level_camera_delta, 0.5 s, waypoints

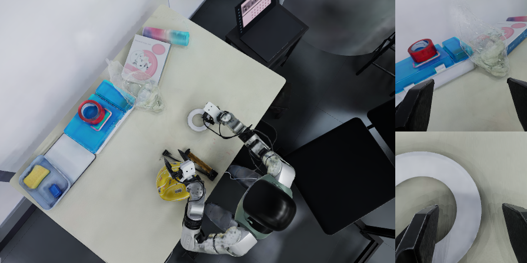R 39 1259 406, -59 68 44, 55 -6 83, 51. L -95 1037 163, -57 13 81, 81 28 52, 59. Camera 1284, 0 97 24, 100 0 0

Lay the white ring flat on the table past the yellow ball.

R497523500501500499499 L500500500500500500499
